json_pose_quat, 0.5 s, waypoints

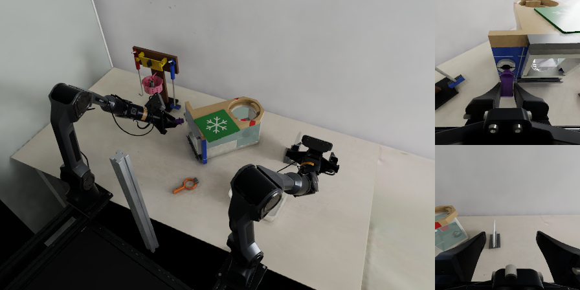R 396 -396 203, 94 -1 -34, -1 -100 0, 99. L 404 168 102, 58 -54 -61, -70 -71 -4, 24. Camera -352 -370 993, 60 27 -75, 41 -91 0
{"right": {"position": [0.396, -0.396, 0.203], "rotation": [0.001, 0.818, -0.006, 0.575], "gripper": 0.099}, "left": {"position": [0.404, 0.168, 0.102], "rotation": [0.152, 0.826, -0.346, 0.417], "gripper": 0.024}}

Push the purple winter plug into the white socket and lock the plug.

{"right": {"position": [0.396, -0.396, 0.202], "rotation": [0.001, 0.818, -0.005, 0.575]}, "left": {"position": [0.413, 0.162, 0.103], "rotation": [0.146, 0.829, -0.345, 0.416], "gripper": 0.000}}
